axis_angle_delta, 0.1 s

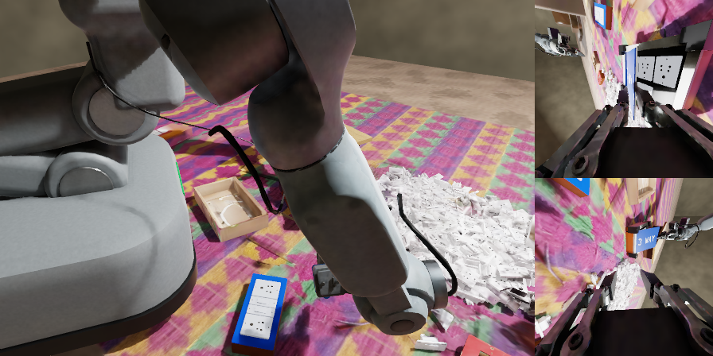R 344 -326 170, 37 77 -51, 4 54 84, 44. L 441 92 129, -9 -85 -52, 6 52 -85, 14. Camera -5 -793 663, 28 81 -51, 95 -32 0

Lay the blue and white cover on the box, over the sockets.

left position: -0.1 0.4 -0.9; rotation: 0.99 -0.08 -0.07 4.0; gripper: 1.9
